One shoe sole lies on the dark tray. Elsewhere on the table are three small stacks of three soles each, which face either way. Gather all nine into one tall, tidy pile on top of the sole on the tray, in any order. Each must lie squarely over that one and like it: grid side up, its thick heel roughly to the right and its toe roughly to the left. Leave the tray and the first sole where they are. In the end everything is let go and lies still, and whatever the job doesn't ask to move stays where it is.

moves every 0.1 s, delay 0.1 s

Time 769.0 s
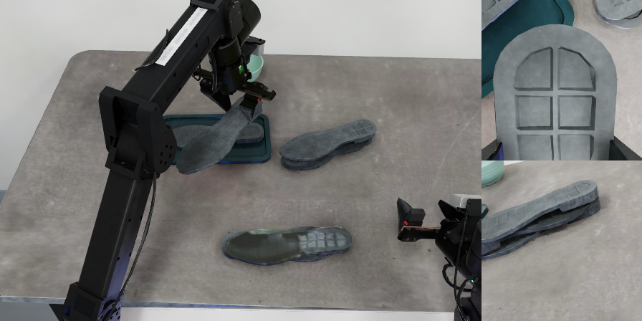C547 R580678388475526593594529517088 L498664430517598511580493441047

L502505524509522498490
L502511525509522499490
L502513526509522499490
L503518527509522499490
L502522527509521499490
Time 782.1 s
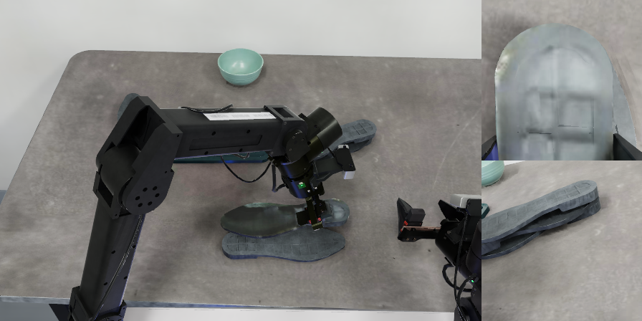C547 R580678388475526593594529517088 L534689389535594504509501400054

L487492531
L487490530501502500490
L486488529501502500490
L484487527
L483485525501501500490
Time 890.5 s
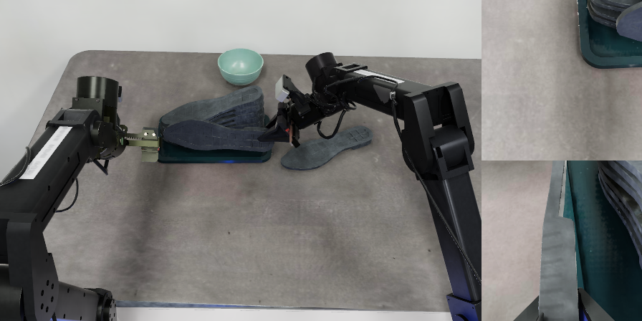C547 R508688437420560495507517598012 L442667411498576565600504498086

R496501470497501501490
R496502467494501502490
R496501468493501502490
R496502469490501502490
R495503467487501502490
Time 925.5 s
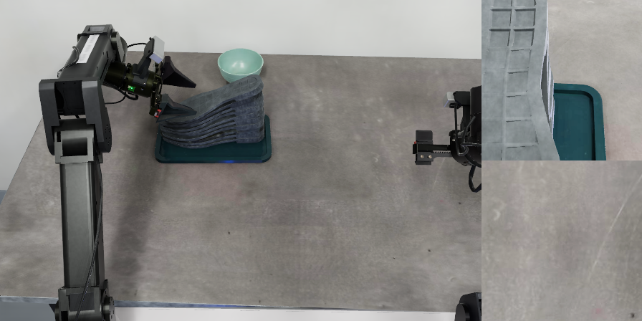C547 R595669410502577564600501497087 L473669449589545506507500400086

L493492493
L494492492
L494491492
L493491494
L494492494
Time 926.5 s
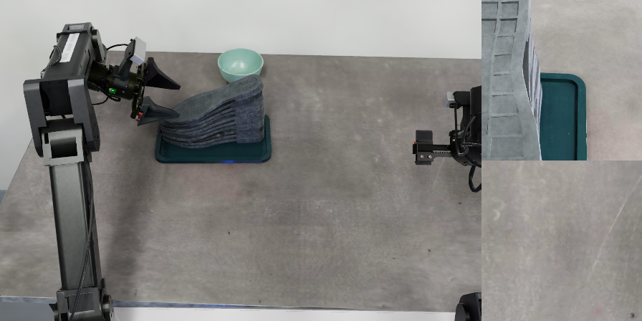C547 R595669410502577564600501497087 L466667445589544506506500400086

L501494498
L501495499
L501495499
L500496499
L500497499
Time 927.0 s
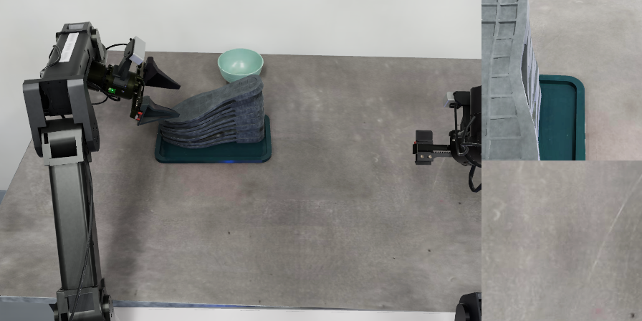C547 R595669410502577564600501497087 L466666444590544506506500400086

hold
hold
hold
hold
hold
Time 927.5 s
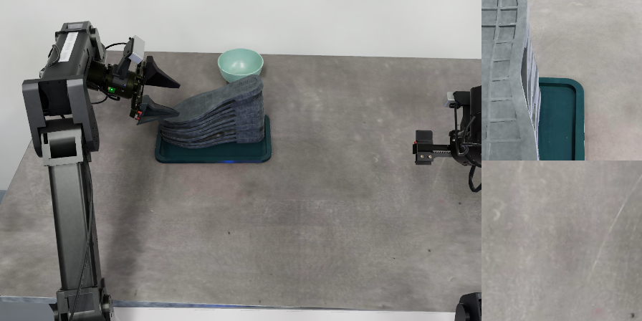C547 R595669410502577564600501497087 L466666444590543506507500400086

hold
hold
hold
hold
hold
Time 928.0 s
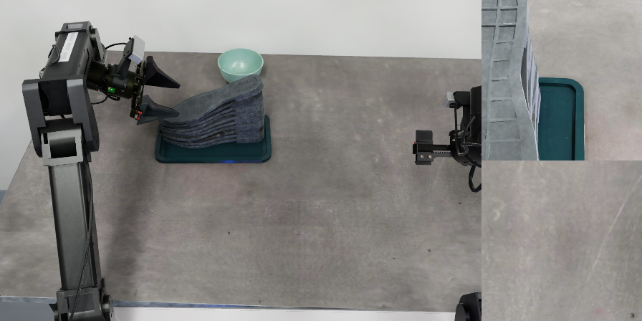C547 R595669410502577564600501497087 L466666444590543506507500400086

hold
hold
hold
hold
hold
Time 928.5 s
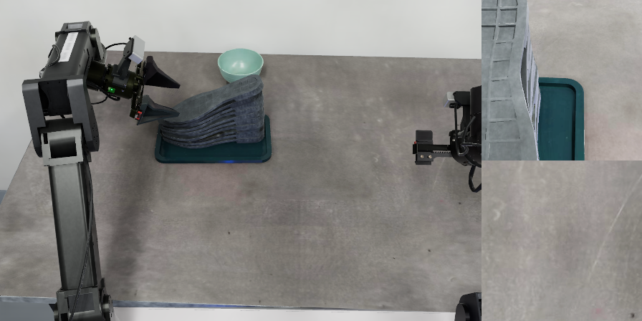C547 R595669410502577564600501497087 L466666444590543506507500400086

done
